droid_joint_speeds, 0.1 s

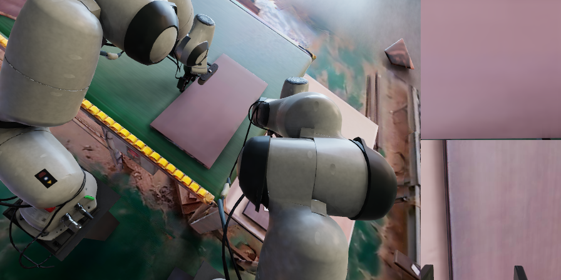R joints 49 42 -38 -104 -1 128 18, 610 -234 54, -4 -45 -89, -3 -89 45, 67. L joints -7 36 6 -109 -6 144 92, 629 293 5, 0 0 -100, -100 0 0, 89. Camera -4 1 800, 51 5 -86, 53 -80 27

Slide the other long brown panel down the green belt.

[-0.49, -0.32, 0.34, -0.23, 0.51, 0.25, -0.61, 0.23, -0.09, 0.00, 0.00, 0.00, 0.00, 0.00, -0.08, 0.00]
